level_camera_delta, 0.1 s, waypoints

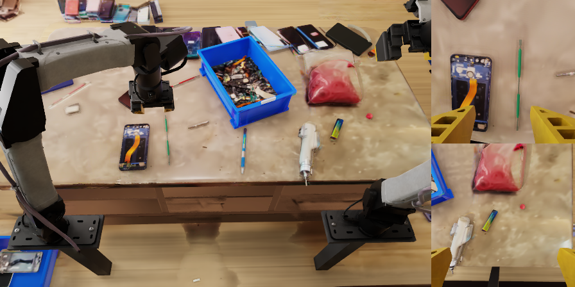R 417 429 534, -1 90 44, 100 -1 4, 94. L -161 612 536, -10 98 20, 99 7 15, 50. Camera 727, 1 82 57, 100 -1 0

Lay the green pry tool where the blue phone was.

R500500500 L504480503504500494499
